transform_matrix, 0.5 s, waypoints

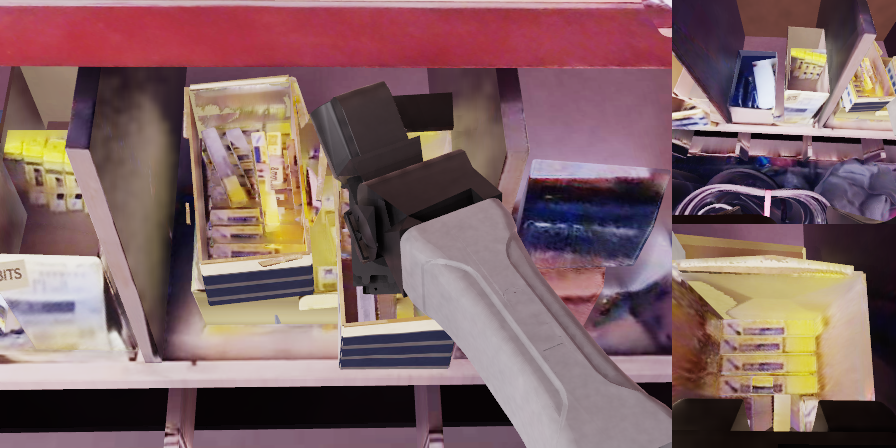R 556 -91 93, 50 -13 -85, -7 -99 11, 12. L 333 247 313, 73 0 -69, 0 -100 0, 73. Camera 153 0 829, 53 -4 -84, -7 -100 1
right matrix: 0.862 -0.073 0.502 0.556 -0.008 -0.991 -0.130 -0.091 0.508 0.108 -0.855 0.093; gripper: 0.012
left matrix: 0.687 0.004 0.727 0.333 0.004 -1.000 0.001 0.247 0.727 0.002 -0.687 0.313; gripper: 0.073

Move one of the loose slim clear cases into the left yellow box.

right matrix: 0.687 -0.103 0.719 0.572 -0.010 -0.991 -0.133 -0.087 0.727 0.084 -0.682 0.169; gripper: 0.000
left matrix: 0.688 0.004 0.726 0.333 0.004 -1.000 0.001 0.247 0.726 0.002 -0.688 0.313; gripper: 0.074
